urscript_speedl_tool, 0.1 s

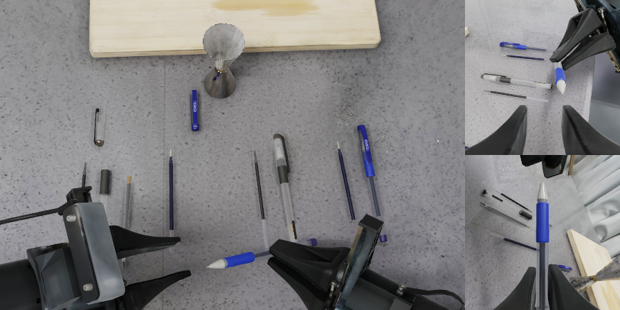R 85 610 88, -82 29 49, 15 -72 68, 9. L -25 575 79, 84 46 28, 30 3 -95, 25. Camera 718, 5 95 30, 100 -6 0

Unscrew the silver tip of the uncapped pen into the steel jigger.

speedl(in_tool([0.000, 0.000, 0.000, 0.00, 0.00, 0.00]), a=5) # right
rq_move(255) # right
speedl(in_tool([0.000, -0.003, -0.007, 0.01, -0.04, 0.00]), a=5) # left
rq_move(190) # left
